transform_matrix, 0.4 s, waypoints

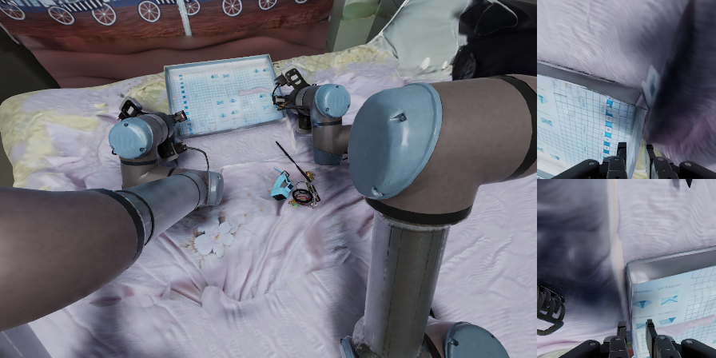R 743 -144 72, 68 18 -72, 2 97 26, 22. L 715 219 106, 69 -7 -72, -11 97 -20, 21. Camera 162 36 785, 40 -9 -91, -21 -98 0
right matrix: -0.737 0.020 0.676 0.743 0.189 0.966 0.177 -0.144 -0.649 0.258 -0.715 0.072; gripper: 0.022
left matrix: -0.715 -0.106 0.691 0.715 -0.216 0.974 -0.074 0.219 -0.665 -0.203 -0.719 0.106; gripper: 0.021

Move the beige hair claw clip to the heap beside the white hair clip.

right matrix: -0.767 0.021 0.641 0.730 0.181 0.966 0.186 -0.157 -0.615 0.259 -0.745 0.115; gripper: 0.035
left matrix: -0.745 -0.105 0.659 0.699 -0.215 0.973 -0.087 0.225 -0.632 -0.207 -0.747 0.149; gripper: 0.030
